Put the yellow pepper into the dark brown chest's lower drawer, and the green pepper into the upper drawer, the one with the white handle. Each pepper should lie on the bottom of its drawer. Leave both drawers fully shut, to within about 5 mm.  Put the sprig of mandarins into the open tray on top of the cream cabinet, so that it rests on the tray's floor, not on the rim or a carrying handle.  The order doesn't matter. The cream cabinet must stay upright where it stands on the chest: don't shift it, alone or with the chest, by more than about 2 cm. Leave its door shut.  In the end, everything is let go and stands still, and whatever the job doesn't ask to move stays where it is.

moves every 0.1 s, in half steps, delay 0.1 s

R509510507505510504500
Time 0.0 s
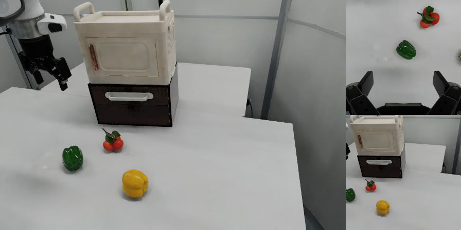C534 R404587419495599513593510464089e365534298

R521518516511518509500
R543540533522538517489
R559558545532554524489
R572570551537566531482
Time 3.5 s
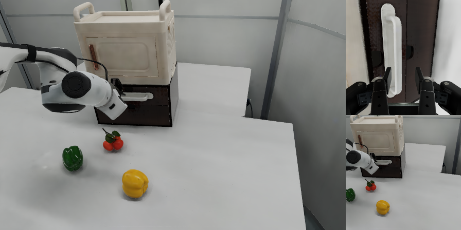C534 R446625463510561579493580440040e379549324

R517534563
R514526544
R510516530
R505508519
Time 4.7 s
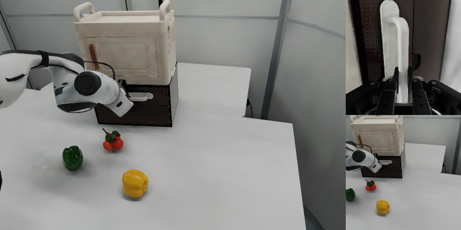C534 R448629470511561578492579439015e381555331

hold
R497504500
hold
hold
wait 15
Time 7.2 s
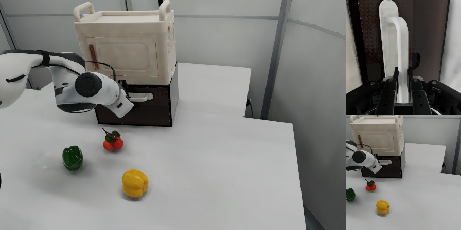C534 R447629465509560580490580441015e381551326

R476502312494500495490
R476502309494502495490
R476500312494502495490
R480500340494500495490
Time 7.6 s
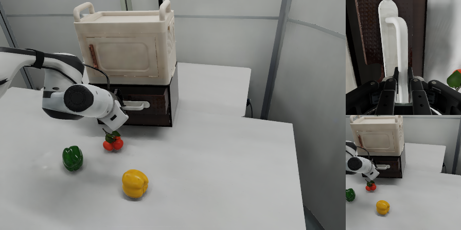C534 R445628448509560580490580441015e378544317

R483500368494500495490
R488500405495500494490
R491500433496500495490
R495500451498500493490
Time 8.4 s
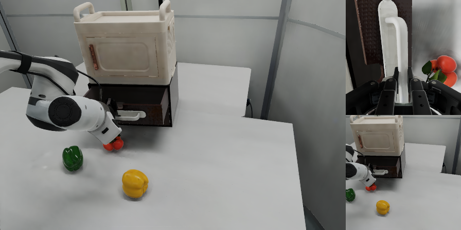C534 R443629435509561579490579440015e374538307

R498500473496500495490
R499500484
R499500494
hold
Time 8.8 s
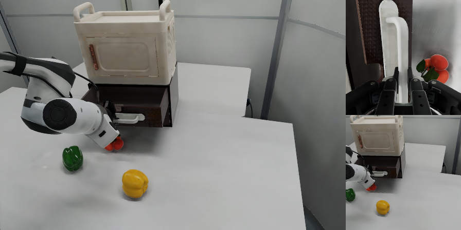C534 R443629431510562578491579439015e373537305

R501500506
R502500507
R502500507
R502498507
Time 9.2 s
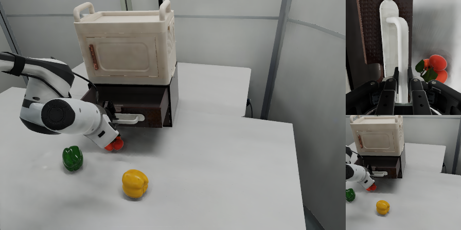C534 R443629431510562578492578439015e373537305

R502498507
R502498507
R502498507
R502498507
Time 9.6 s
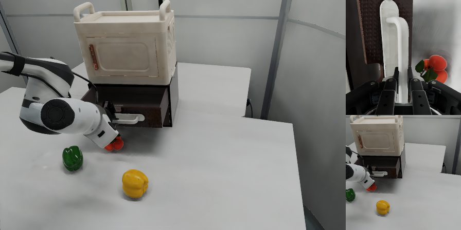C534 R443629431510562578492578439015e372537305

R502498507502500501526
R502498507502500501526
R502498507502500501526
R505498506502500501515
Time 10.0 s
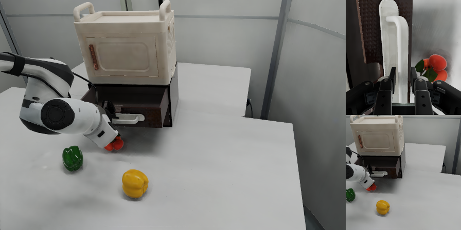C534 R442629431510562578492578438039e372537305

R509492505
R510490503
R509492502
R506494502
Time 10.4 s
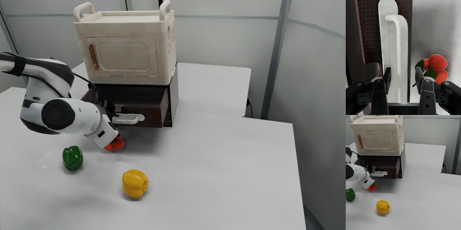C534 R443629432510562578492578439041e373537305

R503496502
hold
hold
hold
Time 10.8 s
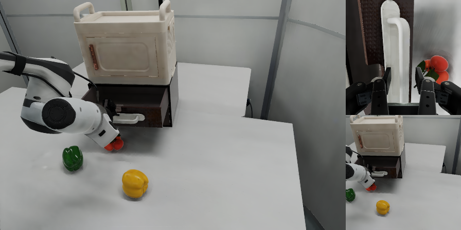C534 R443628432510562578492579439041e373537305

R497492488
R495484474
R484472455498494496500
R473462436497486490500
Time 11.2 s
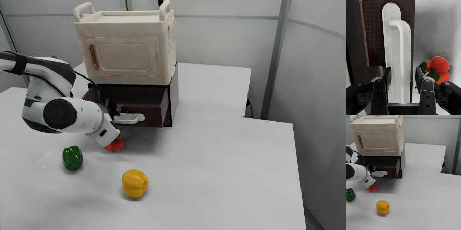C534 R444627432510561578492579439041e372537304

R454474432497466478507
R440488434496448466507
R432506437493436457511
R431518442492430451505
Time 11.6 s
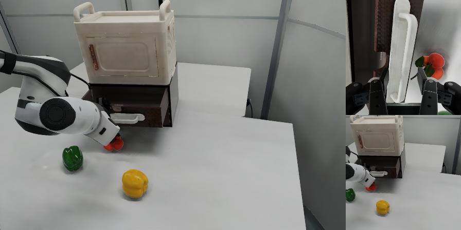C534 R439624426502561579515578439048e370535299

R429522448494428450510
R431522452494426450506
R433522453494426450510
R434520451494426450505
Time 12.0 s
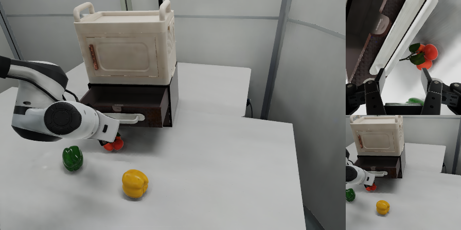C534 R429629422487565575558566452060e369534296

R434520451495426448510
R437520451495426448506
R437520451495426448511
R435518453495426448505
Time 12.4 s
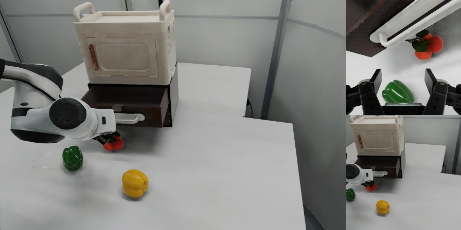C534 R422632419479571567583550474068e368533295

R434518454496426449510
R432518457496426449505
R431518459496426449510
R431518459496426449505
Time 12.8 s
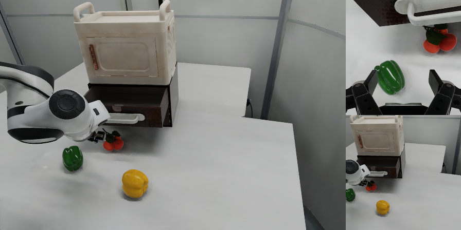C534 R415636415474578557596527507079e367533294

R435516460497430452509
R442514460497436455500
R454508465500450464505
R463504469499462472500
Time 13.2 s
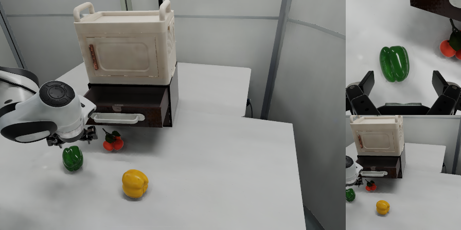C534 R407639412474585546592507539088e365532293

R477500474500476480500
R484496478501484486500
R489494481503490490500
R489494481502494491500
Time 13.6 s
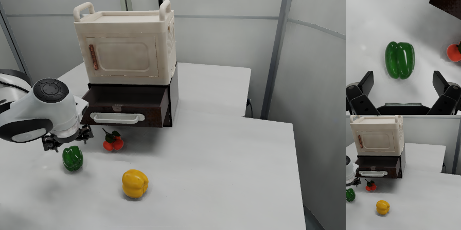C534 R406640411475586544589503545088e364532292

R491494483501496493500
R491494483501496493500
R491494485502496494500
R493496489502498494500
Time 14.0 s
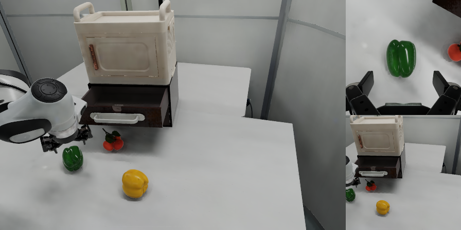C534 R405639409476586544588501547088e363532291

R496498495
hold
hold
R502502504
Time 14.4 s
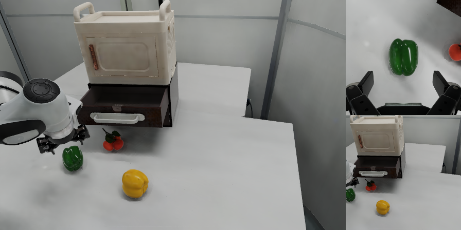C534 R404639408477587544588500547088e362532290

R502502504
R502502504
R502502504
R502502504
R502502504
R502502504
R499518512
R493534519
R482564537
R474588550
R471594554
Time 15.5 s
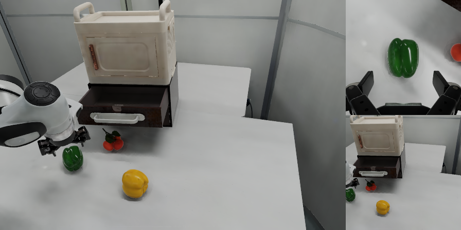C534 R402645411478587543588499547088e364533294

R476590554
R484574551
R489560550
R494542541
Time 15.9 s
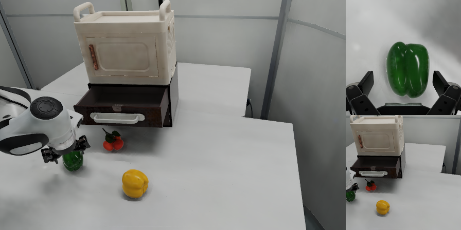C534 R398659417478588542588500547088e368536304

R496528535
R498514526
R500504520
R501500516505502504460
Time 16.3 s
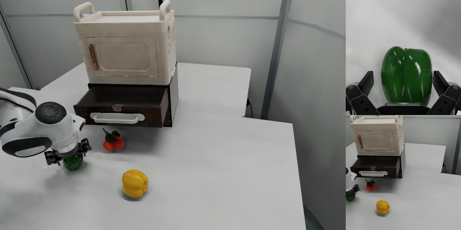C534 R398662419478588542588500547088e370537307

R499498514505502504460
R500500510503500502460
R499502507502500501460
R498504503499500502460
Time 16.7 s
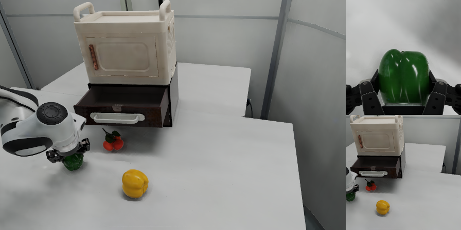C534 R398661420477587544588500547066e370537308

R499502502499500502460
R498502499499500502460
hold
R500502497
R500502497
R500502497
R500502497
R500502497
R500502497
R500502497
R500502497
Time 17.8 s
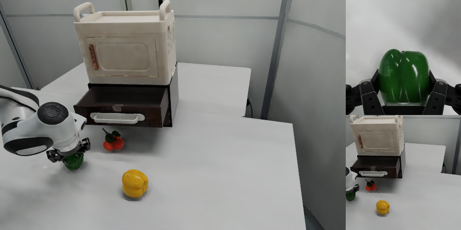C534 R398661421477587544588500547066e370538308

R500502497
R500502497
R500502497
R500502497
R500502497
R500502497
R500502497
R500502497
R498484493
R499464492
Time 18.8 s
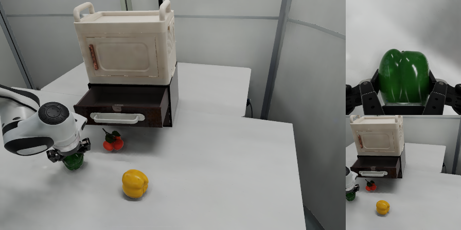C534 R398661421476587544589501546066e370537308

R498422486
R501380483
R515340494505504496490
R528318504505510496490
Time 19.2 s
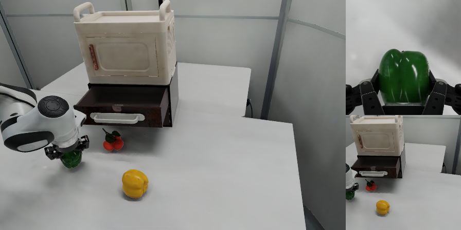C534 R398653420475587542588503547066e368536304

R545312520505518496490
R559314535505522496490
R570320549504526495490
R574324557502526497490
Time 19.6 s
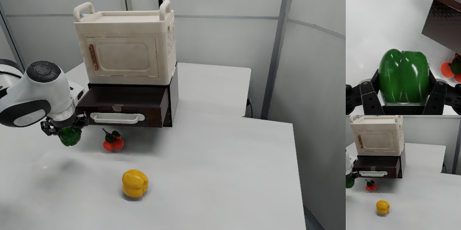C534 R406625425481587545593501536066e365533296

R578334566502526497490
R582342571504526498490
R590368580503528500490
R596392589501530498490
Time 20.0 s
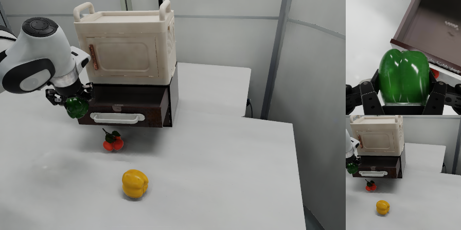C534 R418603433488587548598501522066e368534299

R605436599501536498490
R612468610501540498490
R616506615501540498490
R619526620504542498490
